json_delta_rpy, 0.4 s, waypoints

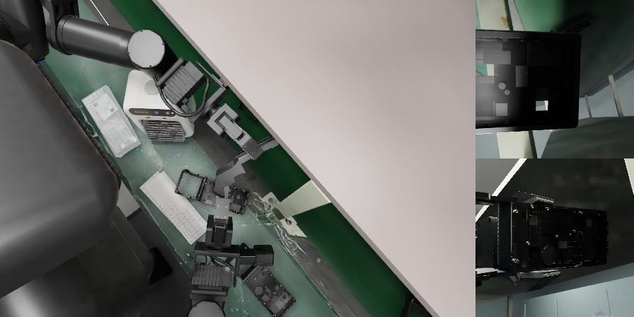R 227 -36 268, 66 64 40, 22 34 -91, 100. L 322 -30 294, 13 -98 -17, -20 -20 96, 78. Camera 191 -128 841, 17 21 -96, 78 -63 0

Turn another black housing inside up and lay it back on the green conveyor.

{"right": {"position": {"x": 6.9, "y": 7.6, "z": 5.6}, "rotation": {"roll": 0.1, "pitch": -0.2, "yaw": 0.1}, "grip": 0.90}, "left": {"position": {"x": 0.4, "y": 0.1, "z": 0.7}, "rotation": {"roll": -0.2, "pitch": 0.0, "yaw": 0.0}, "grip": 0.43}}
